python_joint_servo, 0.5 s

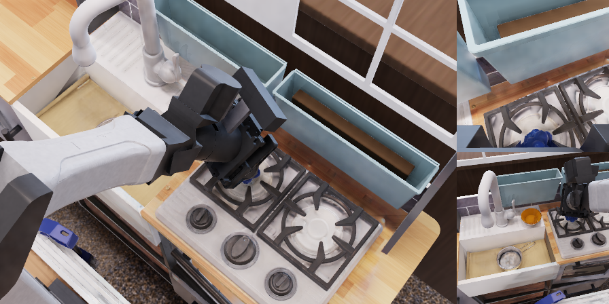R joints -2 92 49 -6 16 15, 372 -47 47, 62 -29 -73, -40 -92 2, 37. Camera 53 -268 839, 36 28 -89, 62 -79 0
arm.servo_j([-0.034, 1.598, 0.852, -0.111, 0.272, 0.264])
arm.gripper.move(0.037)

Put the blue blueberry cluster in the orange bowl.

arm.servo_j([-0.021, 1.554, 0.885, -0.147, 0.292, 0.289])
arm.gripper.move(0.025)
